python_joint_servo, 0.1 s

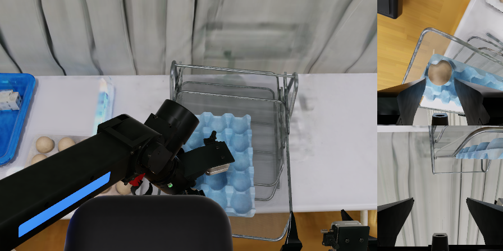R joints 2 4 1 0 1 2, 250 -247 243, 99 2 -12, -2 100 1, 86. L joints -38 105 84 -45 10 31, 320 -38 200, 13 -39 -91, 94 34 -1, 47. Camera -7 -5 856, 59 -4 -80, -3 -100 3
right.servo_j([0.043, 0.066, 0.013, 0.000, 0.018, 0.033])
right.gripper.move(0.086)
left.servo_j([-0.667, 1.837, 1.469, -0.783, 0.176, 0.534])
left.gripper.move(0.047)

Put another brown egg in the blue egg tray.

left.servo_j([-0.632, 1.808, 1.530, -0.876, 0.192, 0.557])
left.gripper.move(0.046)
